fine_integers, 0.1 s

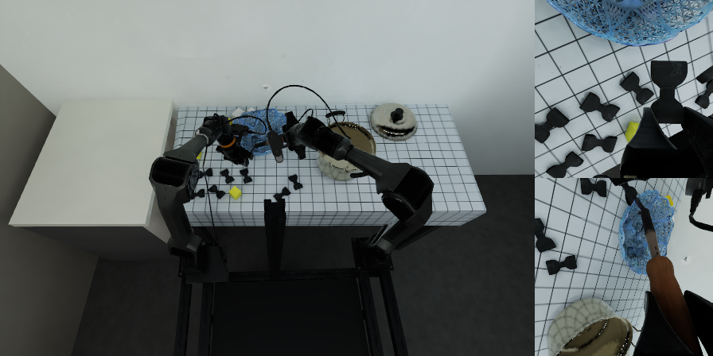R 329 -22 267, 54 22 -81, 77 27 58, 30. L 331 143 115, 0 -26 -97, -40 -88 24, 33. Camera -197 43 1008, 46 1 -89, -3 -100 -2
32904,-2237,26728,15542,22223,7306,2972,33077,14338,11518,28223,-5936,784,3282

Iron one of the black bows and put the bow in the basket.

33115,-1832,26768,15494,22133,7403,0,33070,14340,11512,28217,-5933,789,0
